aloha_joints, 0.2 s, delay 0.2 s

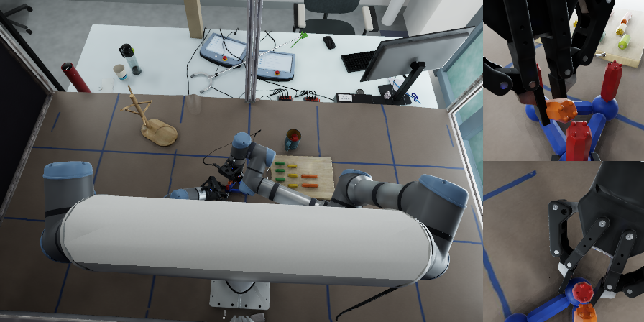R joints 31 -31 65 -80 126 -79, 438 67 64, -22 14 -97, 52 85 0, 17. L joints -19 -113 -77 -173 -85 -20, 400 90 20, 39 -67 -63, -86 -50 0, 34. Camera -144 5 1489, 44 1 -90, 4 -100 1
[-0.332, -1.978, -1.344, -3.012, -1.485, -0.353, 0.39, 0.540, -0.541, 1.137, -1.402, 2.196, -1.386, 0.19]

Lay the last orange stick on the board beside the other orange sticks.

[-0.330, -1.976, -1.344, -3.006, -1.487, -0.353, 0.00, 0.526, -0.560, 1.159, -1.287, 2.139, -0.934, 0.00]
